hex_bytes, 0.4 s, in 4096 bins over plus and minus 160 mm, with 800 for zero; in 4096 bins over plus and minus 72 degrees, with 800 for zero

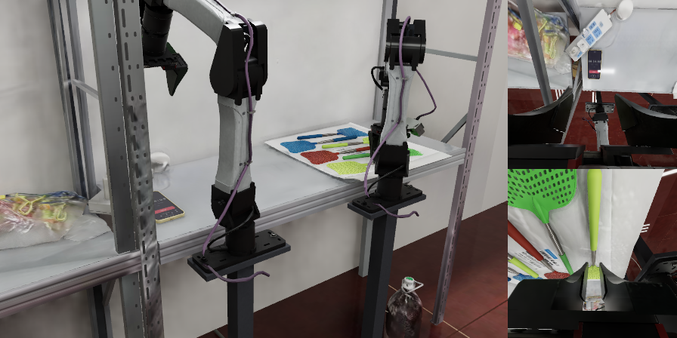R 373 542 1447, -1 100 -4, 39 -3 -92, 23. L -228 277 1142, -29 88 37, 81 2 59, 87. Camera 580, 0 38 93, 100 0 0

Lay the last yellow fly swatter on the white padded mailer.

54D7AB58D8098116E1B99800800800800800800000
